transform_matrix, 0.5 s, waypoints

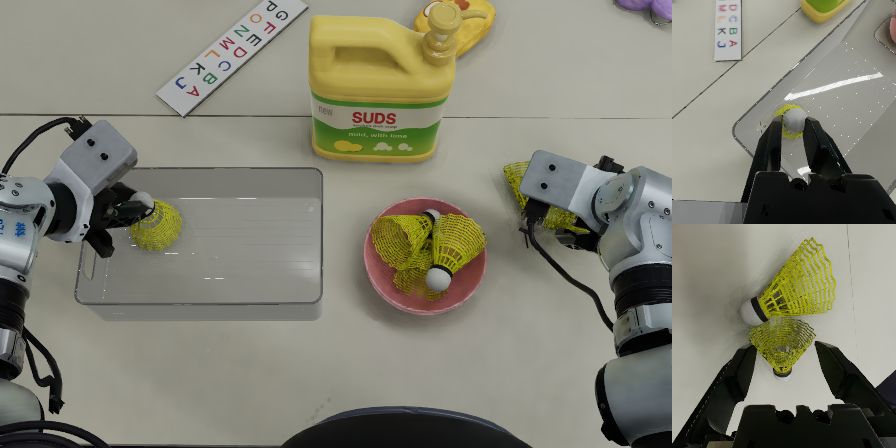R 412 -219 31, 38 5 -92, 87 -37 34, 63. L 360 266 75, 44 -42 -79, -67 -74 1, 20. Camera 77 31 742, 38 3 -92, 8 -100 0
right matrix: 0.322 0.865 0.384 0.412 0.929 -0.367 0.048 -0.219 0.182 0.342 -0.922 0.031; gripper: 0.063
left matrix: 0.594 -0.672 0.442 0.360 -0.528 -0.740 -0.417 0.266 0.607 0.014 -0.794 0.075; gripper: 0.020

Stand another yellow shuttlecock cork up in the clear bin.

right matrix: 0.312 0.872 0.377 0.411 0.935 -0.353 0.043 -0.218 0.170 0.339 -0.925 0.028; gripper: 0.040
left matrix: 0.589 -0.678 0.439 0.360 -0.534 -0.735 -0.419 0.263 0.607 0.012 -0.795 0.071; gripper: 0.037
